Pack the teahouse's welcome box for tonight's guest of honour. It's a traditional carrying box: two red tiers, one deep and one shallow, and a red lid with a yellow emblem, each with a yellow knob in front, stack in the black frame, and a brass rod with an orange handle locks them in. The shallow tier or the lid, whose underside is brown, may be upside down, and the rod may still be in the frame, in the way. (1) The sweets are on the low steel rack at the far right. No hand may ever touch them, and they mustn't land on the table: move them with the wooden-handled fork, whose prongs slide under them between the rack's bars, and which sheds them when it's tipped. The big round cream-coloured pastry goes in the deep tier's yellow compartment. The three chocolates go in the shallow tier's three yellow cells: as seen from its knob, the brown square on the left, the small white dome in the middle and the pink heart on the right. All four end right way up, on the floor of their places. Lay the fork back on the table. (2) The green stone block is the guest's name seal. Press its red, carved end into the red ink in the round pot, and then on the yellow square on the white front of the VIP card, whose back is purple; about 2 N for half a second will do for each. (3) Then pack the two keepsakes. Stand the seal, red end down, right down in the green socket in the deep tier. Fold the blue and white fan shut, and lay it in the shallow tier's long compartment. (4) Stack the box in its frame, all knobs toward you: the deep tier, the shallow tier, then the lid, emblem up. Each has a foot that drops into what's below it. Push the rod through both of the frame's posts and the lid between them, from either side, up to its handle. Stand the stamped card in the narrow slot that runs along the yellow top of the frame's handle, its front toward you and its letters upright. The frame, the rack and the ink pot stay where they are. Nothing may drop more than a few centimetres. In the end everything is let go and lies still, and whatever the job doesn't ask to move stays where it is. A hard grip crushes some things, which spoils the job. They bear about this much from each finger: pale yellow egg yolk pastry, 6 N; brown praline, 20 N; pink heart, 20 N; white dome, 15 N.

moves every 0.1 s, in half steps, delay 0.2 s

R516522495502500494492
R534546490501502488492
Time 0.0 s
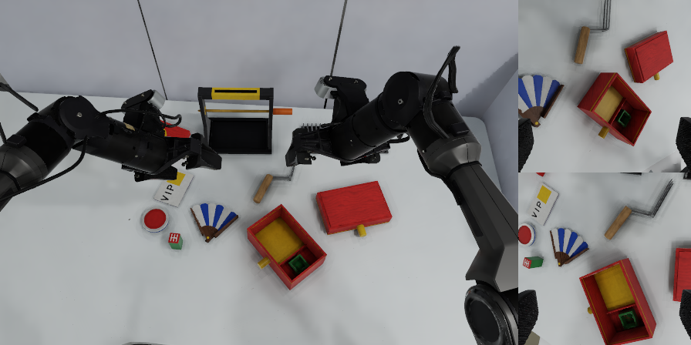C560 R523650342460590516590537522098 L474652340561577517579441484100

R547562487505502484486
R554562489509500481489
R546546496511500485495
R546546498511500485487
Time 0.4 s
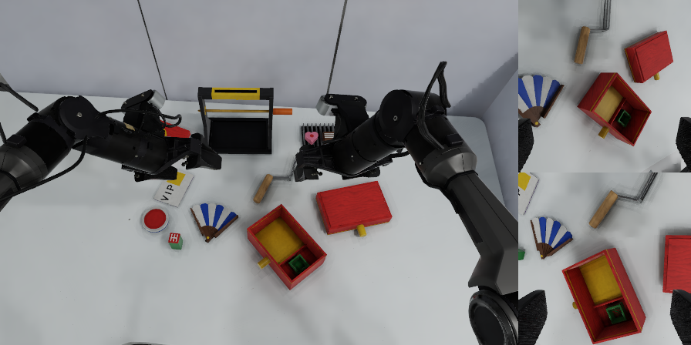C560 R528660338466593515593530522082 L474652340561577517579441484100

R550550495509500485487
R552554493509500483494
R556558491509502481487
R556560491511502481487
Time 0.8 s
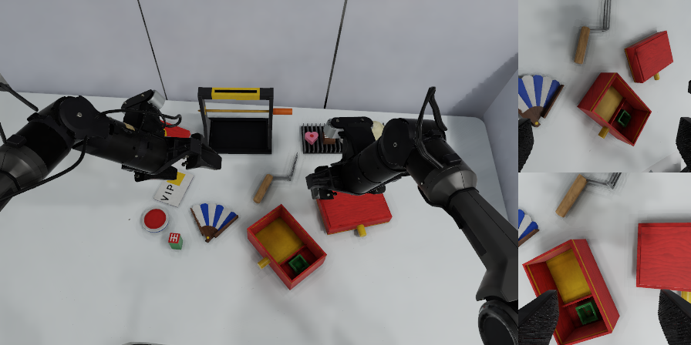C560 R534670336473595517595523522070 L474652340561577517579441484100

R554556493511502483494
R554556493511500483488
R550552495509500485488
R546548496509500485494
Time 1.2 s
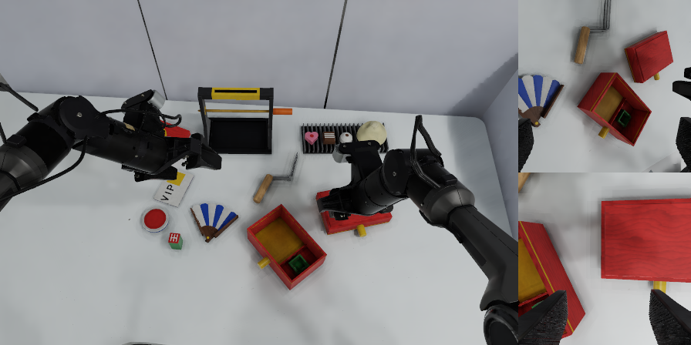C560 R542681332483597519597513522051 L474652340561577517579441484100

R534532500507500490500
R530528500506502492492
R526526501506502492492
R524526499504502494500
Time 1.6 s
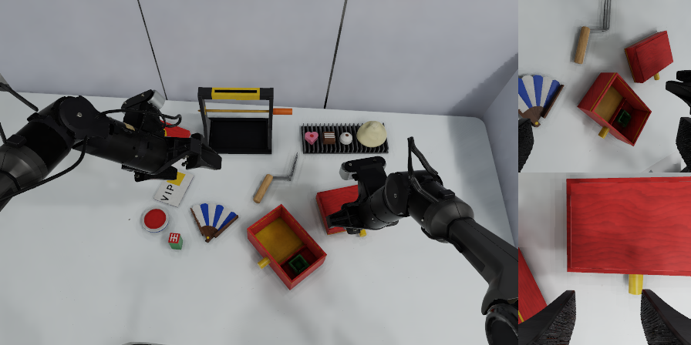C560 R547687331489597522597506523041 L474652340561577517579441484100

R522522501504502494500
R520518501504502496500
R518514501
R516514501502502496500
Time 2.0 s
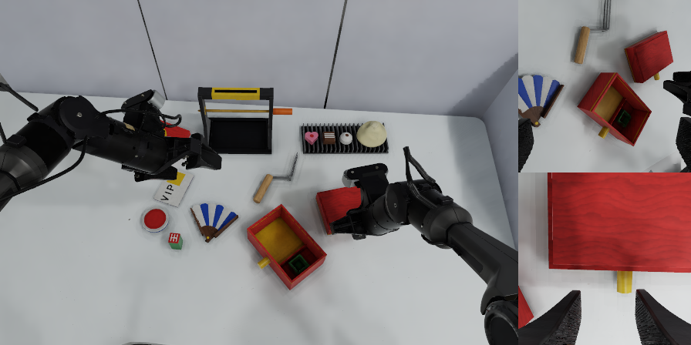C560 R550691330492597523597503524038 L474652340561577517579441484100

R516514501
R516516501502502496500
R516512501
R512508501
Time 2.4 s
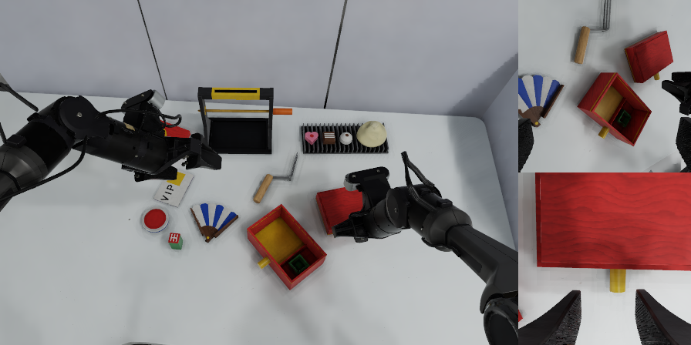C560 R551693329493597523597501524038 L474652340561577517579441484100

R510504503
R508502504
R508502504
R508502504
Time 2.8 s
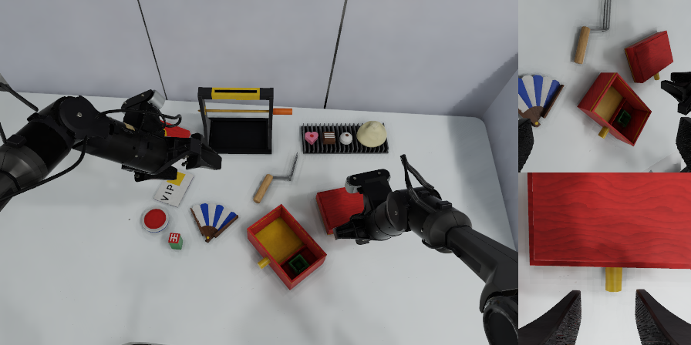C560 R552694329494597524597501523038 L474652340561577517579441484100

R506502502
hold
hold
hold
hold
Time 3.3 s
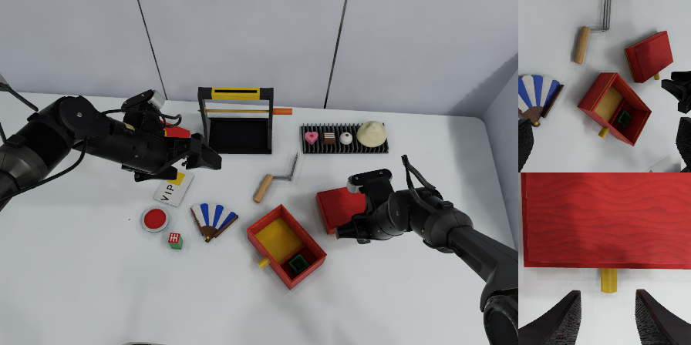C560 R553694330494597524597500523038 L474652340561577517579441484098

R498514504 L498502506492494494490
R498530506 L497504512485488489490
R498540508502502498500 L499506516477480483481
R498544508 L501504520473476477485
R498538508 L503502522469474476478
R496530506 L503502522467474474484
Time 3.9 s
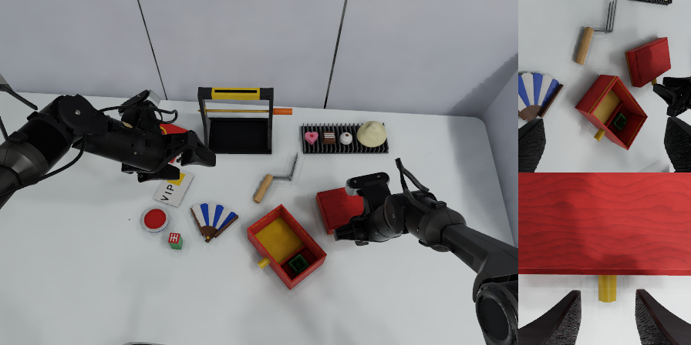C560 R553700330495597524598499521038 L473654343564575515576435498077

R494520504 L503500522466474472478
R494512504 L501500524466474472484
R494506502 L501500524466474472480
R496502500 L503500524466474472486
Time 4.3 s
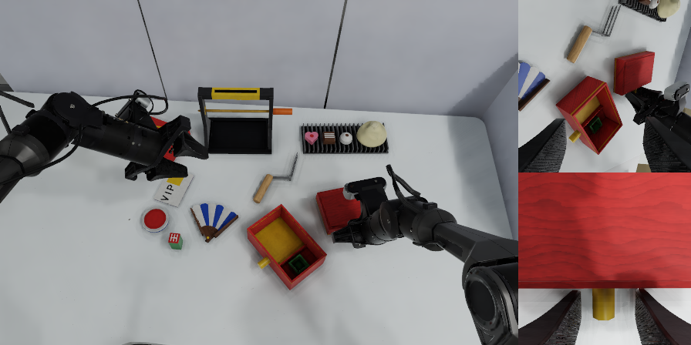C560 R553705331496597525598499521038 L473656347572568513565428522047

R496500500 L503500524466474472487
R496500500 L503498524466474472493
R496500500500498500463 L501498524466474472495
R496500500500498500463 L501498524466474472500
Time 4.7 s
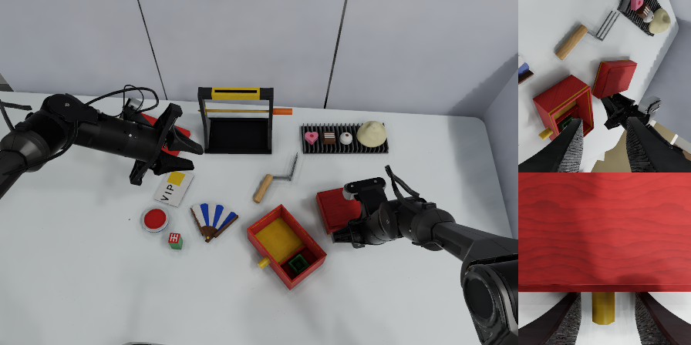C560 R553705331495597525598499521030 L472659351579559512547427549027

R498500498500498500479 L501498524466474472500
R498500498500500500487 L501500524466474472500
R496484498500498502487 L501500522466474472500
R492470496500498502487 L499502522464474472500
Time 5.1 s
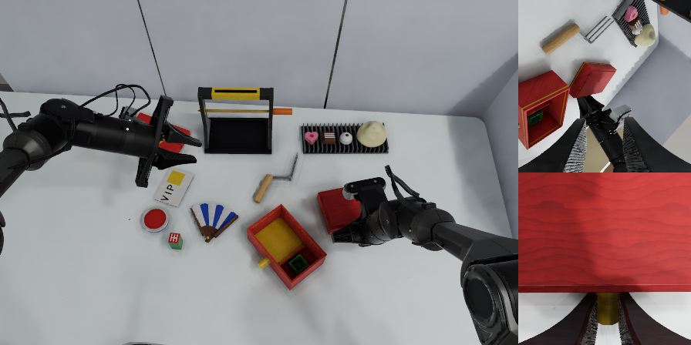C560 R553705332495597525598499521014 L472660356585551516528432568025

R485450487498500504490 L499502518469478474500
R481432481496504508490 L501502516473480477500
R471420476493510514490 L503498510479486483500
R461416474491514521490 L502496506485490487500
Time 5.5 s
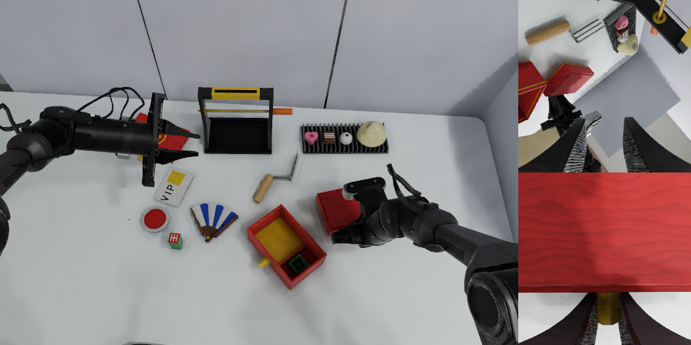C560 R552700329495597523598500521014 L471661359588544520512441580025

R465432480493512518490 L500496502491494490500
R457434482491514521490 L500496500496498492500
R447432483487518525490 L502496500
R451438487489516525490 L502494498
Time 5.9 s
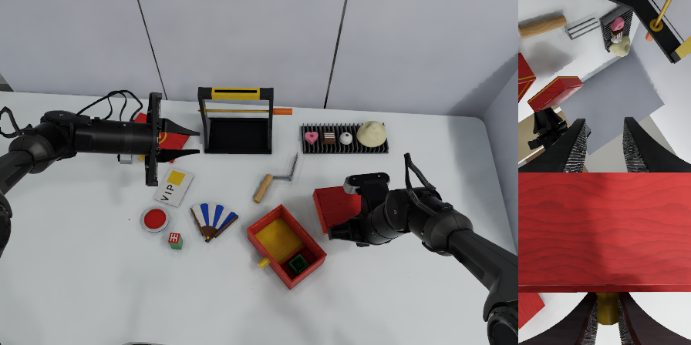C560 R547690324488598518598510515014 L471661360589541521505445584025

R444436493488520529490 L502492498
R436434499484522531490 L502492498
R448444503487518525490 L502494498
R444444505487518527490 L502496498
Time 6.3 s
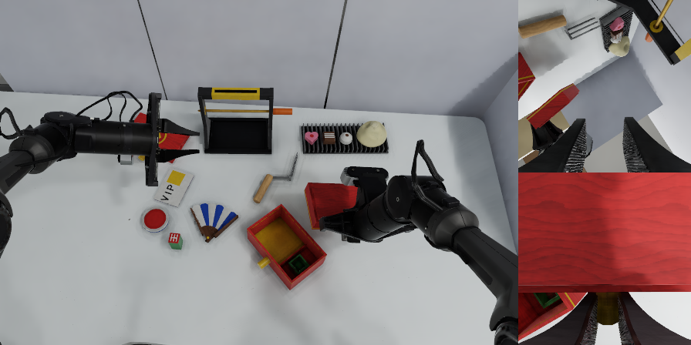C560 R539682323476596511597524503014 L472661360589540521505446584025

R436444507484520531490
R448454509487516525490
R443454513485518527490
R437450517482520531490
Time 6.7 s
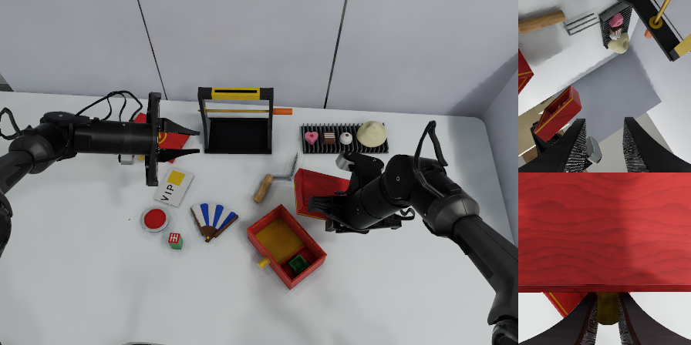C560 R529674324463593507592537489014 L472661360589540521504446584025

R449458515485514525490
R443454519485516527490
R435452523484518531490
R449460519487514525490
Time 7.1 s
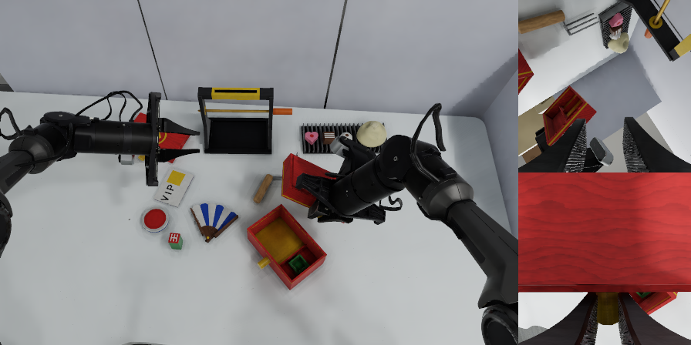C560 R523670327454589504586546478014 L472661360590539521504446584025

R445456523486516529490
R437452529484518531490
R449458525485514527490
R445456527486516529490
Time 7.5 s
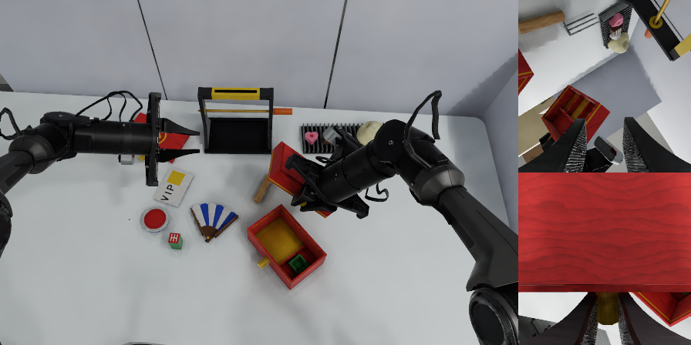C560 R513665333441581502575555463014 L472661360589540521504446584025

R440452533484518531490
R451458527487514525490
R448454531486514529490
R442450535484516533490
